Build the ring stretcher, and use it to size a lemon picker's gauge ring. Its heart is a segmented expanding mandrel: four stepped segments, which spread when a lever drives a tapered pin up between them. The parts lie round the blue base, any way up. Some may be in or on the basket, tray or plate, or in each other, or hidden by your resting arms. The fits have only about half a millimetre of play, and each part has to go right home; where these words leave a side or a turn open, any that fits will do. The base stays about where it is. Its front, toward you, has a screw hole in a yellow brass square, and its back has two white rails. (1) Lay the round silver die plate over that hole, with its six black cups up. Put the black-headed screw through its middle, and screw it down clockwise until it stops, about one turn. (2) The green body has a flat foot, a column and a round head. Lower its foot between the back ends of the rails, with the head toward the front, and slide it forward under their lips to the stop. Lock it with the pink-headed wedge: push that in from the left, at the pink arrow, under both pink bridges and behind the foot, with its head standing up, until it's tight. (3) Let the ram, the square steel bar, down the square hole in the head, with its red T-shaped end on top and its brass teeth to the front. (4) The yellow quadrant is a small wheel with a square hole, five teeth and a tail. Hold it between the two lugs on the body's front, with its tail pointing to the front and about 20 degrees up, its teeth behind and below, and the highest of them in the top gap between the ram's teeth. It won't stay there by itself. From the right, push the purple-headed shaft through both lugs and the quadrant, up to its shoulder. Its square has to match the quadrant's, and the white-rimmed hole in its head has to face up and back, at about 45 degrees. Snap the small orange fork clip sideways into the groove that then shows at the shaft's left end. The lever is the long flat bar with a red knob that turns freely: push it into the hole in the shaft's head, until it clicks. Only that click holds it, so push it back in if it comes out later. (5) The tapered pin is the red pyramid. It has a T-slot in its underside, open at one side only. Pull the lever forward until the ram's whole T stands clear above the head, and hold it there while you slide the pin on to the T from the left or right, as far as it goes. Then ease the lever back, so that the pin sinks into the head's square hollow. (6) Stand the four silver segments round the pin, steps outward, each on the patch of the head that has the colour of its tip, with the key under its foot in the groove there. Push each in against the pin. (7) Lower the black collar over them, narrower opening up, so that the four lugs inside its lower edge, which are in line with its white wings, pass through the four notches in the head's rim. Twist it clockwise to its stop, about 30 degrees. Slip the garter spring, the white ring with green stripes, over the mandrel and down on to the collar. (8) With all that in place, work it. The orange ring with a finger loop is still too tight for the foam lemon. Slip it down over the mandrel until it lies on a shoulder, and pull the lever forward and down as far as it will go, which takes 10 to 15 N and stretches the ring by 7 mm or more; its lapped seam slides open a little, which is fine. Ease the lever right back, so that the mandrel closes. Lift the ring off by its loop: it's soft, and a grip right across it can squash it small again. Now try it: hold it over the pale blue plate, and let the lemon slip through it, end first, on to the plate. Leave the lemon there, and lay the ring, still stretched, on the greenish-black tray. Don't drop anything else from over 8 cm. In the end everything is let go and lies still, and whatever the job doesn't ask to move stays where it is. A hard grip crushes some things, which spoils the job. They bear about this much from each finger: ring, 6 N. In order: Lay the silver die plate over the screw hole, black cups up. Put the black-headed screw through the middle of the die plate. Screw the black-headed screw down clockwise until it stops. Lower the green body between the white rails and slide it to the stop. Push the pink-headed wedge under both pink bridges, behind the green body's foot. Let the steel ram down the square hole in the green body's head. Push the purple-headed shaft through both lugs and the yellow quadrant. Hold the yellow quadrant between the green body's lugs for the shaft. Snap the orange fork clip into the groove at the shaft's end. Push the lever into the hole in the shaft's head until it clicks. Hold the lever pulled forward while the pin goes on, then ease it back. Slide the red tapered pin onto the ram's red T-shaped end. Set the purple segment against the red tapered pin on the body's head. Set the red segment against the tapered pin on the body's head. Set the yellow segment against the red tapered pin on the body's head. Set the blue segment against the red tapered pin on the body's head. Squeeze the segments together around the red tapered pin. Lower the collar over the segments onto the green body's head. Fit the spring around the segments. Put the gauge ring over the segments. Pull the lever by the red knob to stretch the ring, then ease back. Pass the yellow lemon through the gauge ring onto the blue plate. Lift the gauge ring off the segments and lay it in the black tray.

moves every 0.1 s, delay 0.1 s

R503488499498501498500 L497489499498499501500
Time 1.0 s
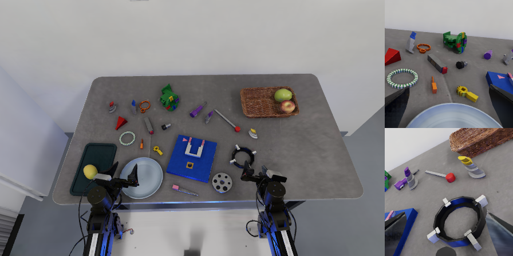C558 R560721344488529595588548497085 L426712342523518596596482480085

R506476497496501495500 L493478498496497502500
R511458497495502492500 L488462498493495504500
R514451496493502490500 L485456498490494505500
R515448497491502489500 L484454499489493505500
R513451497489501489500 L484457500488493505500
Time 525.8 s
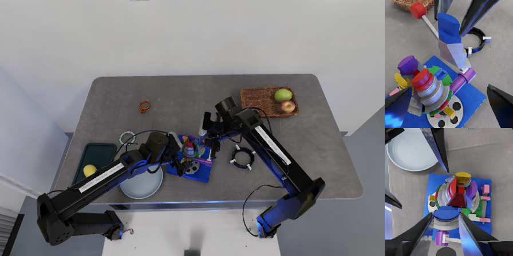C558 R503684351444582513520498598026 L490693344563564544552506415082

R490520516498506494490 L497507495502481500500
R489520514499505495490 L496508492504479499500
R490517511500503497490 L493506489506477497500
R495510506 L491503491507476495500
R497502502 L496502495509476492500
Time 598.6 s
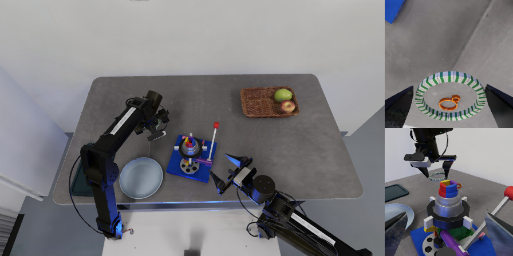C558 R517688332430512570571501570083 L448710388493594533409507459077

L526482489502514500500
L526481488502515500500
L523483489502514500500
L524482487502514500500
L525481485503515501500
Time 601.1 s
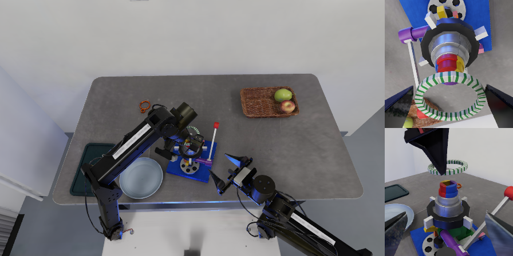C558 R517688332430512570571501570083 L489685355520593531413502549077

L501513500497500503500
L501510500497500503500
L500509500497500503500
L500509500497500503500
L500510500497500503500
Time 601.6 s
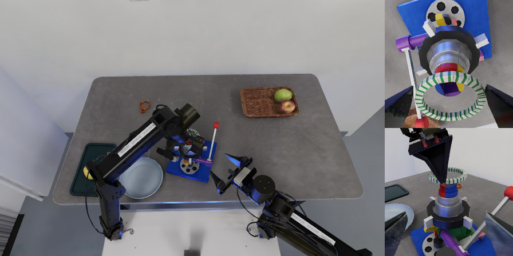C558 R517688332430512570571501570083 L489689355516595527413501549077

L500509500
L500506500
L500503500
L501502501
hold
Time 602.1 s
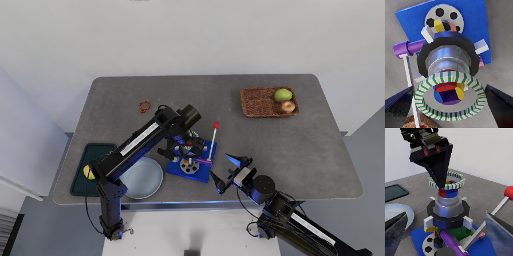C558 R517688332430512570571501570083 L488691355514596525413500549077

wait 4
L501508501
L502514501
L502515501
L503510501502500498500
L502508501
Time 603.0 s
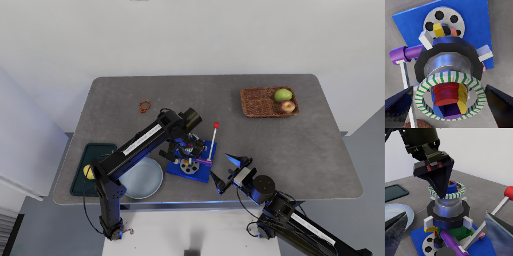C558 R517688332430512570571501570083 L489697355513596524413499549077

L502506502
L502505502
L502505501
L501505501
L501505501
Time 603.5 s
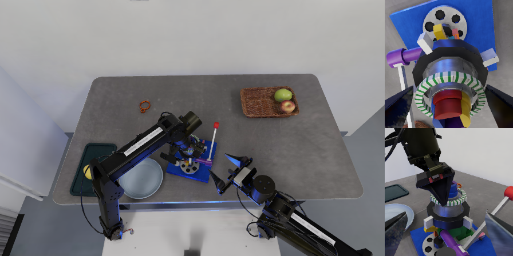C558 R517688332430512570571501570083 L489701355514596525413500549077

L501502500
hold
L500498500
L500498500
L500498500
L500498500
L500498500
L500498500
L500498500
L500498500
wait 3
L500500501
L499501501
L499504501
L499507501
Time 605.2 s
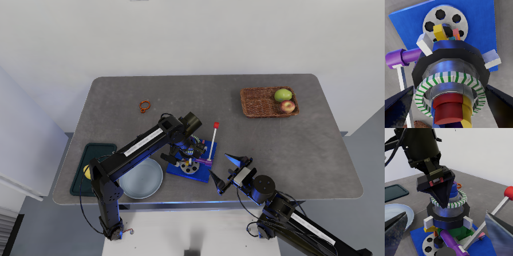C558 R517688332430512570571501570083 L489702355515596525413500549077

L500507501
L500506501
L500507501
L500507501
L500507501
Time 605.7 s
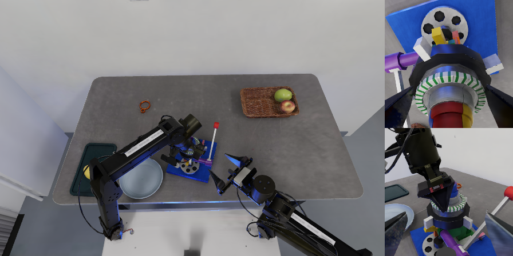C558 R517688332430512570571501570083 L489705355514596525413500549077

L500508500
L500507500
L500505501
L500504501
L500504501
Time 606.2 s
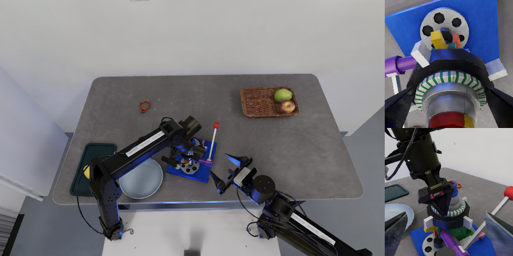C558 R517688332430512570571501570083 L489707355514596525413500549077

L500502500
hold
hold
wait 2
L500501500501500500514
L500501500501500500508
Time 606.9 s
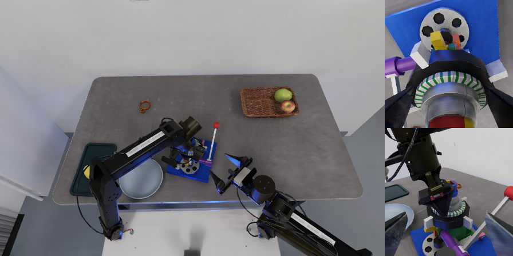C558 R517688332430512570571501570083 L489708355514596526413500549078

L500500500500500500506
hold
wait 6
L499494498
L498486496
L493476491500500501495
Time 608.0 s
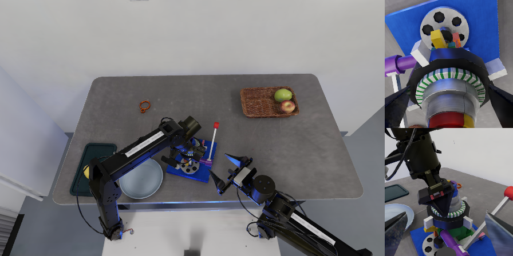C558 R517688332430512570571501570083 L489706355515595526413500549084

L489469486500500501495
L479466478500500500494
L471467472500499500494
L472476477499495499494
L478486486498491499494
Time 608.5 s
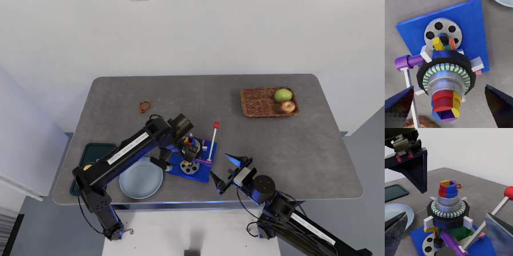C558 R517688332430512570571501570083 L482692347516595526413501549075

L488498502497485497494
L495503513497481495494
L499506519497479494494
L502506521498478493494
L502506520498478492494
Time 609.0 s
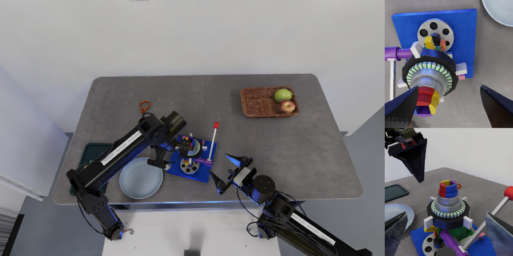C558 R517688332430512570571501570083 L477691350514595527404506527065

L502506521498478492494
L501506521498478492494
L501506521497478492494
L501506521497479491494
L500507522498479491494
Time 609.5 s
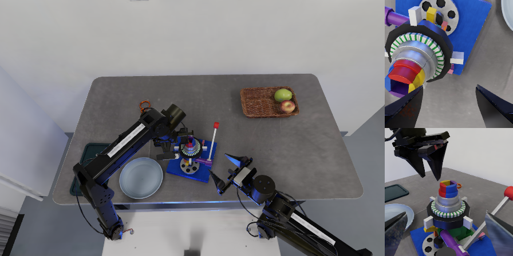C558 R517688332430512570571501570083 L477694359514595528402516493055

L499507522498478491494
L499506522498478491494
L499507522498478491495
L499507522498479491500
L498507522498479491500
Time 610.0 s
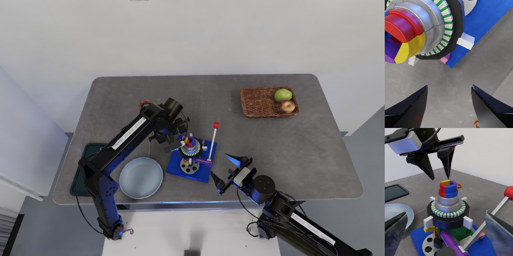C558 R517688332430512570571501570083 L475698369514594530411526461046

L497507522498479491500
L496507523498478491500
L496508523498478490500
L495508523498478490500
L495508522498479490500
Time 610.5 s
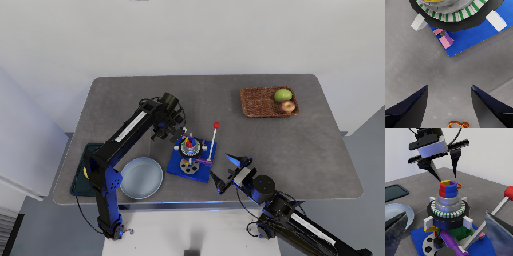C558 R517688332430512570571501570083 L471702379514594532432533434046

L494508522498479490500
L494508523498479490500
L493508523499479490500
L493508523499479490500
L492508523499478490500
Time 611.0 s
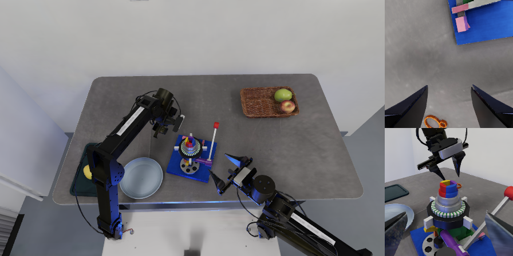C558 R517688332430512570571501570083 L467707389514593534461537416046

L491509523498478490500
L490509522499479490500
L490508522499479490500
L490509522499479490500
L489510522499479489500
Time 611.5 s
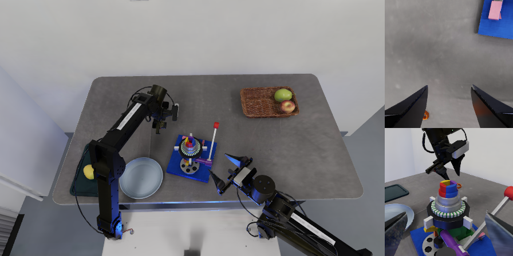C558 R517688332430512570571501570083 L460712398513592537495538407046

L488509522500479489500
L487508522500479489500
L487509522500479489500
L486509522500479489500
L486509522500479489500
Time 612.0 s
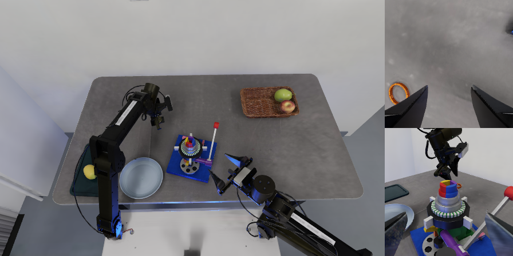C558 R517688332430512570571501570083 L453717407512591539530534411046

L485509522500479489500
L484510521500479489500
L483510521500479489500
L483509520501479489500
L483509520501479489500
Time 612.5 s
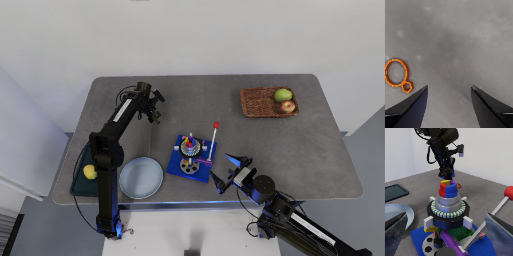C558 R517688332430512570571501570083 L444722415511590541561527425046

L482510520501479489500
L481511519500479489500
L480510519501480489500
L480510519501480489500
L480510518502480489500
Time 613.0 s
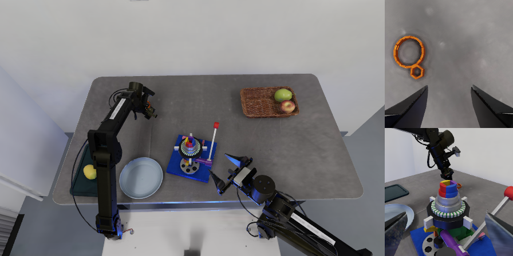C558 R517688332430512570571501570083 L434728422510589544584516449046

L482509516502482490500
L487506513502486492500
L490506511501489494500
L492504510502491495500
L492503509502492495500
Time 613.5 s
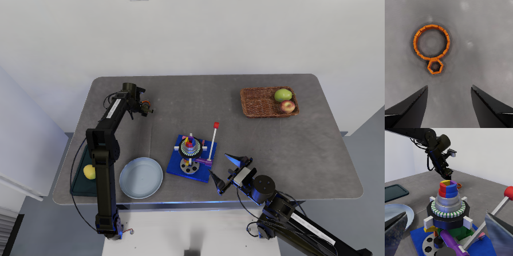C558 R517688332430512570571501570083 L426732426509588546595506470046

L493503508502493495500
L494504507501494496500
L496502507502495497500
L495502507502495497500
L494502507502495497500
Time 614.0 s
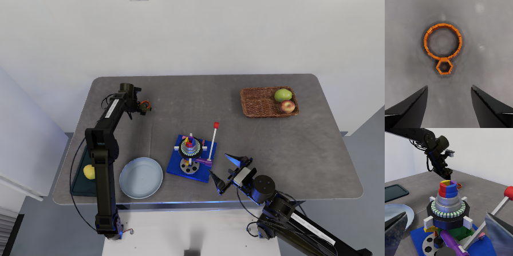C558 R517688332430512570571501570083 L423733428508588547598502479046

L495503506501496497500
L497502505501498498500
L500500505
L501500504
L501501503
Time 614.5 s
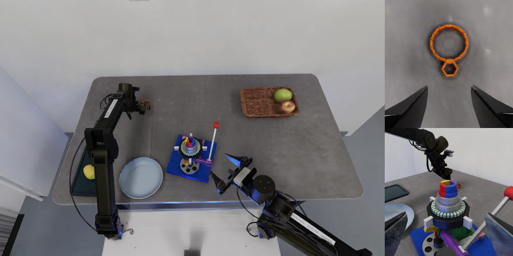C558 R517688332430512570571501570083 L421733429508587548598500483046

L500501503
L500501503
L501501503
L500500503
L500500503
L500500503
L500501503
L501501503
L500500503
L500500503
L500500503
L500500503
L500500503
L500500503
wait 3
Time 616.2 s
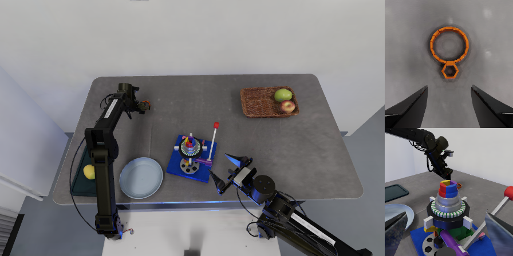C558 R517688332430512570571501570083 L421734430509587549599500483046

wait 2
L501506502
L501511505
L502517508
L503518510
L503515510
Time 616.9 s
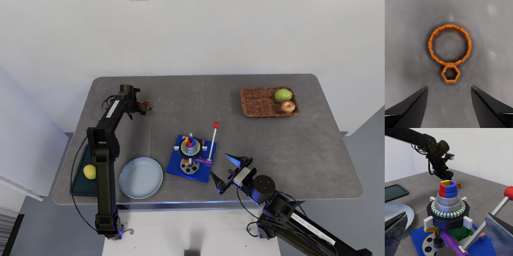C558 R517688332430512570571501570083 L421739431509587548599499483046

L503514510
L503512510
L503512509
L502509506
L502505505
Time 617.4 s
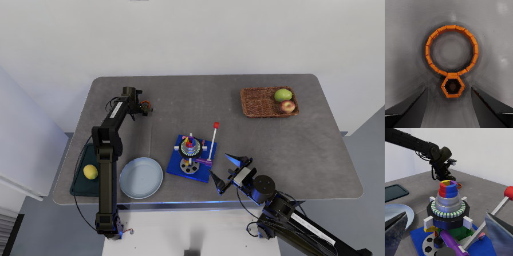C558 R517688332430512570571501570083 L422746435509587548599499483046

L502502503
L501502501
L501502499499499501495
L501502499499499501495
L501502499499500501495
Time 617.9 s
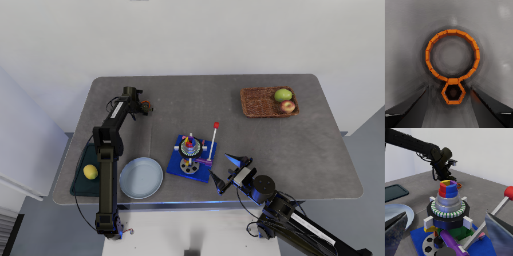C558 R517688332430512570571501570083 L422746437508587549599500484043

L501502498499500501495
L501502498499500501495
L501502498499500500495
L502502498499500500495
L502502498499501500495
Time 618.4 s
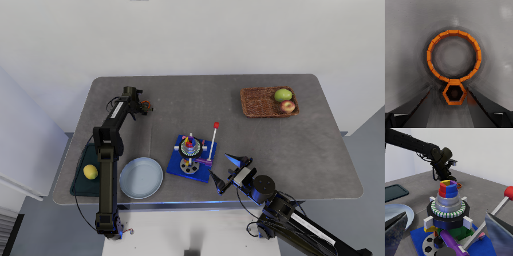C558 R517688332430512570571501570083 L422747437508587549599500484035

L502502498499501500495
L502502498499501500495
L502502498499500500495
L502502498499500501495
L501502498499500501495
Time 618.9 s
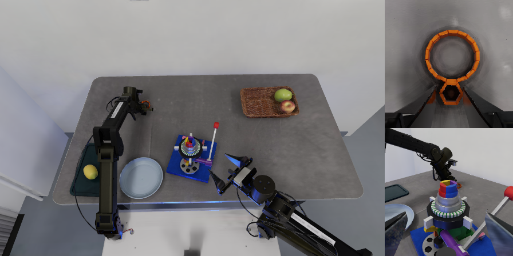C558 R517688332430512570571501570083 L422747437508587549599500484027

L501502498499500501495
L501502498499500501495
L501502498499500501495
L501495498499500501508
L501487498
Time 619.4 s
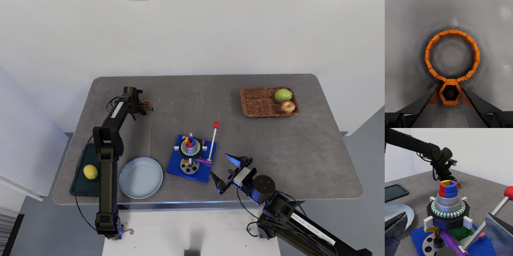C558 R517688332430512570571501570083 L422746437508587549599500484026

L501477498
L499469500
L499473500
L498479500
L498488499
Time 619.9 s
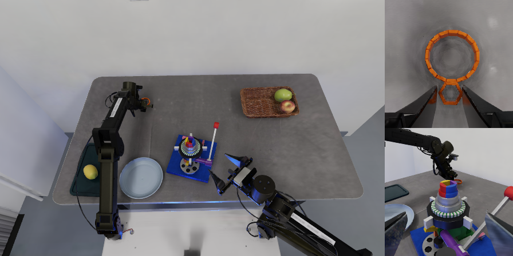C558 R517688332430512570571501570083 L423739436508587548599500484026

L498492500
L499493501
L499492502
L499492502
L499492502
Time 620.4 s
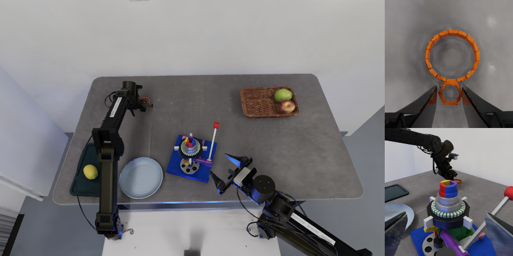C558 R517688332430512570571501570083 L423738436508588547599500484026

L499493502
L499493502
L498494501
L499495501
L499494502
